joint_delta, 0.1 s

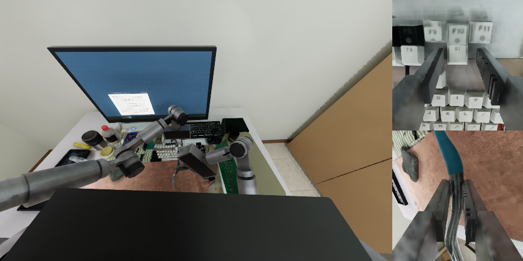R joints 118 -114 -106 -99 25 108 53, 350 80 152, 8 68 -73, -25 -69 -68, 10. L joints -133 -111 131 -54 -14 99 -51, 575 118 15, 1 0 -100, 10 -100 0, 29. Torso joints 568. Base. Head 0 50. Camera 145 -3 666, 66 1 -75, 3 -100 1

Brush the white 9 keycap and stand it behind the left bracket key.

R500500500500500500500490 L500500500500500500500497 B500500500
